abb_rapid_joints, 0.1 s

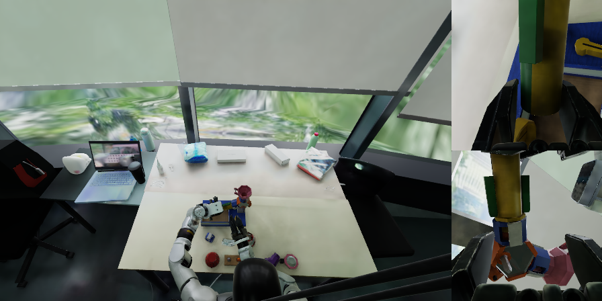R joints -40 -12 68 14 -96 52 7, 358 45 140, 89 36 27, -41 44 80, 59. L joints -64 48 -48 42 -23 -4 -47, 424 114 96, 52 -62 -58, -85 -30 -44, 29. Camera -73 66 1016, 70 4 -71, 6 -100 0
T_ROB_R: MoveAbsJ [-39.9,-11.8,68.3,14.2,-96.3,52.1,7.3], vmax, fine, tool0;
T_ROB_R: g_MoveTo 59.4;
T_ROB_L: MoveAbsJ [-64.0,48.0,-48.2,42.4,-22.8,-4.2,-47.3], vmax, fine, tool0;
T_ROB_L: g_MoveTo 28.9;

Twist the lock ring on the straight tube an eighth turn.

T_ROB_R: MoveAbsJ [-41.8,-12.8,64.6,18.5,-89.9,48.3,-1.2], vmax, fine, tool0;
T_ROB_R: g_MoveTo 49.6;
T_ROB_L: MoveAbsJ [-64.5,47.7,-48.1,42.2,-22.7,-4.8,-47.2], vmax, fine, tool0;
T_ROB_L: g_MoveTo 0.0;
